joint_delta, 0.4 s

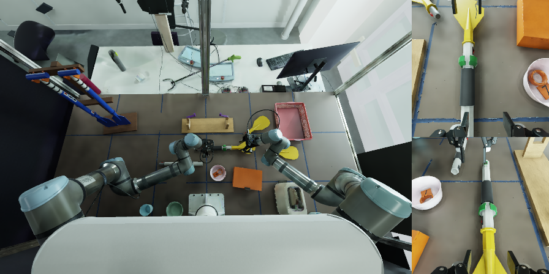R joints 47 -75 85 -27 135 -12, 469 -272 85, 0 56 -83, 100 -1 -1, 58. L joints -31 -135 -85 -114 -117 15, 433 -22 98, -1 -35 -94, -100 1 0, 57. Camera 152 -4 1276, 32 0 -95, -2 -100 -1

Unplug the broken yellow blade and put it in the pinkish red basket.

R500500500500500500501 L509343732351497461499
